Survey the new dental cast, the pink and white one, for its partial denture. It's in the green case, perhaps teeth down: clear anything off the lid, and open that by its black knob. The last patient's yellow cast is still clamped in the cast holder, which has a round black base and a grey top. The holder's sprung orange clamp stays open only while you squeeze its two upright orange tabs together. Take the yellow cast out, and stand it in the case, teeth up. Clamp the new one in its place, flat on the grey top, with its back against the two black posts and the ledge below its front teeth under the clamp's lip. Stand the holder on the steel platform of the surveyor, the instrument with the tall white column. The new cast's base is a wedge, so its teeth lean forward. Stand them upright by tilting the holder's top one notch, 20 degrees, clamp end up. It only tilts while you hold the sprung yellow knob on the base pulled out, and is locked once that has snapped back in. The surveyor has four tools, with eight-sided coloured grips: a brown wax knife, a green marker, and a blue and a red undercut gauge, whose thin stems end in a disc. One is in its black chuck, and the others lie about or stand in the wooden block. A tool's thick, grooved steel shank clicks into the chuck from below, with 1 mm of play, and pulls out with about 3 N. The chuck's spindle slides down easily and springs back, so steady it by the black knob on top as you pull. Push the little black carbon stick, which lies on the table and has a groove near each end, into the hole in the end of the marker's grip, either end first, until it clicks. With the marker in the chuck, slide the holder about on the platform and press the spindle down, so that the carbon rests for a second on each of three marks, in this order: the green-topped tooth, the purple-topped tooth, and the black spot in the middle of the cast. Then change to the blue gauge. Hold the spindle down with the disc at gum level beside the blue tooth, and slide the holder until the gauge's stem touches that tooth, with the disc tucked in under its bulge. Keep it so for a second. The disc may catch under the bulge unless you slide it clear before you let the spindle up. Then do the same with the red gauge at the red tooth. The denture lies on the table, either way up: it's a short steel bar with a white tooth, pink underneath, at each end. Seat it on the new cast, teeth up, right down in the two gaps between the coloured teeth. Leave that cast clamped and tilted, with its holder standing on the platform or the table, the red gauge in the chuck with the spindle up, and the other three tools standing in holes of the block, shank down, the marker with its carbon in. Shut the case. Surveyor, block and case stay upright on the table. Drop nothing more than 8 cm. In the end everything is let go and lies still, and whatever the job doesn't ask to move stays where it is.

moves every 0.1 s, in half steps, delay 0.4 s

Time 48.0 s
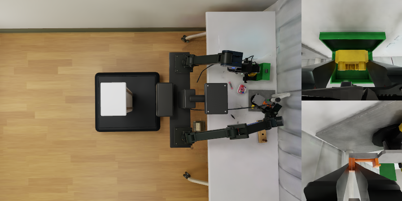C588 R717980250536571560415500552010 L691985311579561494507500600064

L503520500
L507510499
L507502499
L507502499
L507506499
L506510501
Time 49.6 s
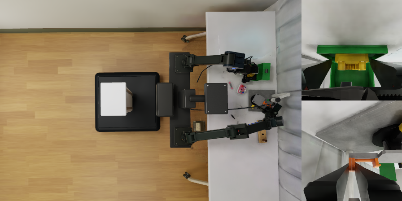C588 R717980250536571560415500552010 L691992311579561494507500600084

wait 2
L480458501
L460416501
L482388499501500514471
L506392498502500529471
L517406499504500543483
L518420501504500550500
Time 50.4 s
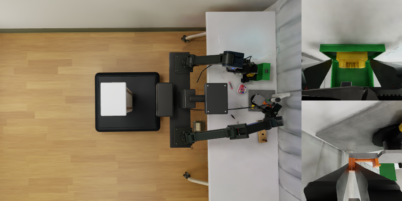C588 R717980250536571560415500552010 L688988311578562494507500600084

L520462502501500537500
L518498503500500523500
L517524502500500516500
L521510501499500506500
L523498500
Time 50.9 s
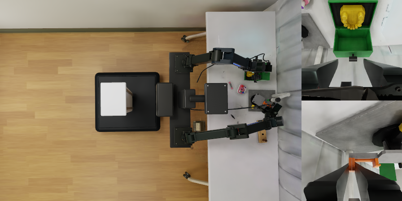C588 R717980250536571560415500552010 L695960310565576496507499600056

L518500501498500501500
L517502502
L515502503
L514502502
L516500500500500503500
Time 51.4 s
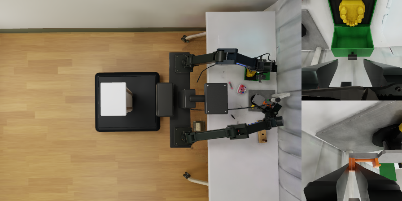C588 R717980250536571560415500552010 L699962310559581496507499600056

L510500500
hold
hold
hold
hold
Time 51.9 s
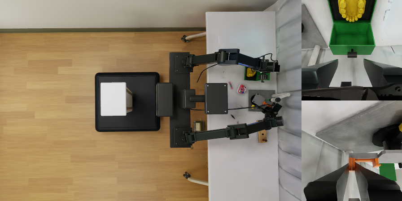C588 R717980250536571560415500552010 L703962310558582496507500600056

L508512501
L516520500
L516524500
L513512500
L513506500
L513506500
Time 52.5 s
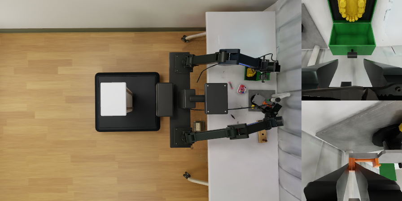C588 R717980250536571560415500552010 L704964310557582496507500600056

L513510500
L513512500
L513510500
L511508501
L508504501499500498460
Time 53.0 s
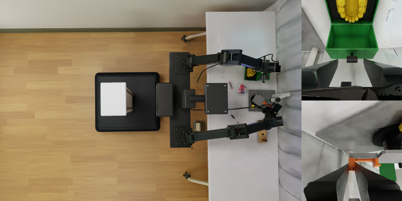C588 R717980250536571560415500552010 L706967310557582496507500600056

L506500501499500498460
L503498500499500498472
L503498500499500498491
L503500500499500498491
L503500500499500498491
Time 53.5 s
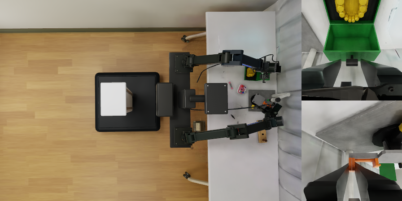C588 R717980250536571560415500552010 L708970310556582496507500600033

hold
hold
hold
hold
L477496500
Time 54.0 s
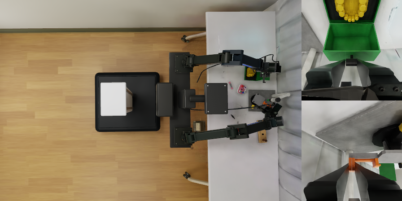C588 R717980250536571560415500552010 L708970310557582496507500600024

L454496503
L437500504
L436506503
L438514503
L438520503
L440526502
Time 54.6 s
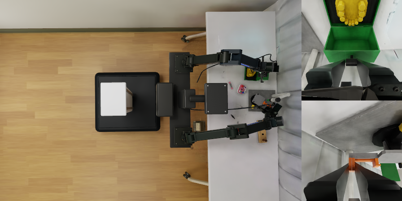C588 R717980250536571560415500552010 L703969310558581496507500600024

L441534503
L446540502
L450546501
L457550501
L467546501
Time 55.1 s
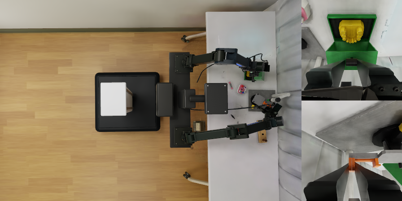C588 R717980250536571560415500552010 L690972311559581495507500600024

L483528498
L492520499
L492522499
L492522499
L495516497
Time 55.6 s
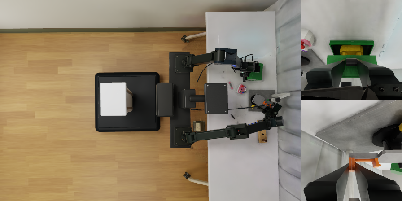C588 R717980250536571560415500552010 L679982312556582496507500600024

L498510497
L498510497
L498510497
L498512497
L496514498
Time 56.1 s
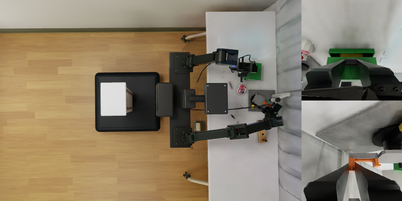C588 R717980250536571560415500552010 L677987312557582495507500600024

L498508497
L499502498502498499532
L499500498501498502532
L496502498501498502522
L494504499502498503505
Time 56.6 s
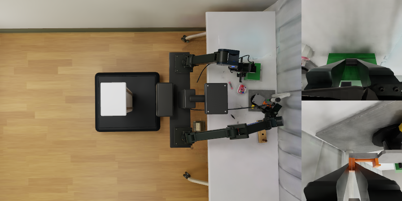C588 R717980250536571560415500552010 L677990312557582495507500600024

L494504499
L496504501
L497502502
hold
hold
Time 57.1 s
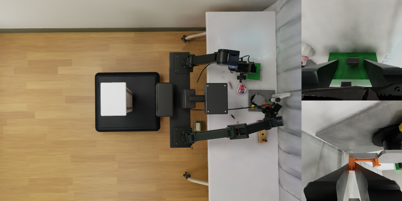C588 R717980250536571560415500552010 L677990311558581495507501600055

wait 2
L474468490499504496500
L447438478498508491500
L454452452498516484530
L470486434497522480530
L480502439496520483518
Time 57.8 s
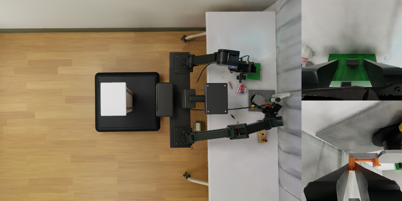C588 R717980250536571560415500552010 L675990312557582496507500600055

L487498439495520478500
L490498439495520478500
L488498443495520481500
L497494464496512485500
L502498470496510488500
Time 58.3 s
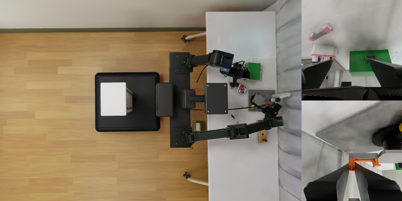C588 R717980250536571560415500552010 L666984300565575487520500598084

L502504470497510490500
L500506472497510490500
L501502476497508492500
L502500480498506494500
L502500480498506494500
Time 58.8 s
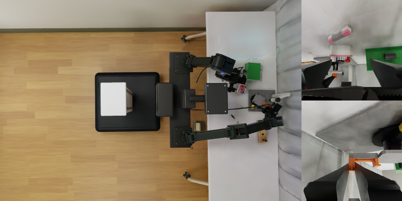C588 R717980250536571560415500552010 L664985290571567478530500595084

L502502483498506494500
L502502483498506494500
L503500485498506494500
L503498490499504496500
L501496494
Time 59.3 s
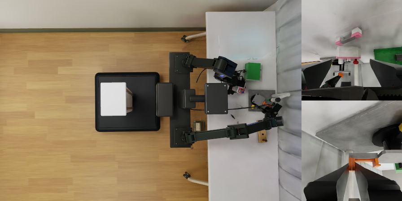C588 R717980250536571560415500552010 L664987285572564473535500594084

L500496497
L500498497
hold
hold
hold
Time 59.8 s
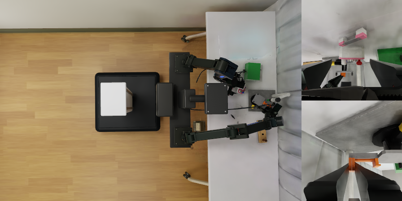C588 R717980250536571560415500552010 L665988283573562471536500593084

hold
hold
hold
L515514493
L533528487
